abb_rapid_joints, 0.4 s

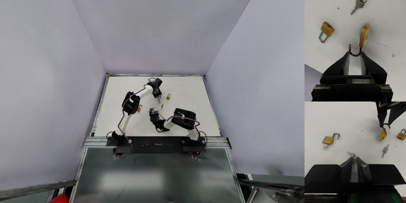R joints 67 117 40 49 46 20, 263 38 21, 90 29 -32, 31 -95 1, 14. L joints -36 134 111 -40 -5 -58, 440 -27 51, 43 -19 -88, -32 88 -34, 26. Camera -198 40 992, 52 0 -86, 0 -100 1
T_ROB_R: MoveAbsJ [67.3,116.6,39.9,48.6,46.5,19.5], vmax, fine, tool0;
T_ROB_R: g_MoveTo 13.9;
T_ROB_L: MoveAbsJ [-35.7,134.1,110.8,-39.6,-5.0,-58.0], vmax, fine, tool0;
T_ROB_L: g_MoveTo 26.4;

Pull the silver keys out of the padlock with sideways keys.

T_ROB_R: g_MoveTo 56.3;
T_ROB_L: MoveAbsJ [-35.3,134.1,110.2,-43.9,-8.3,-56.3], vmax, fine, tool0;
T_ROB_L: g_MoveTo 0.0;
